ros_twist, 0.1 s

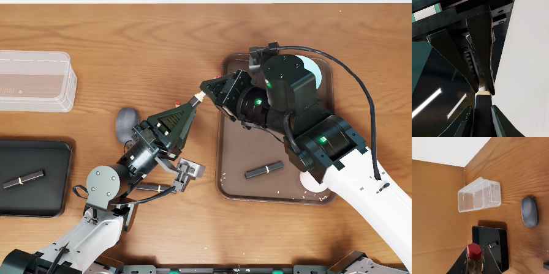R 332 38 310, 52 74 -43, -8 -47 -88, 9. L 294 73 294, 65 -70 30, 17 -25 -95, 14. Camera 26 42 908, 34 0 -94, 0 -100 0

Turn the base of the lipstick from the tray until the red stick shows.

right_twist: {linear: {x: -0.009, y: -0.010, z: 0.001}, angular: {x: 0.05, y: 0.01, z: -0.02}}
right_gripper: {position: 0.030}
left_twist: {linear: {x: 0.000, y: 0.000, z: 0.000}, angular: {x: -1.34, y: 1.35, z: -0.63}}
left_gripper: {position: 0.000}
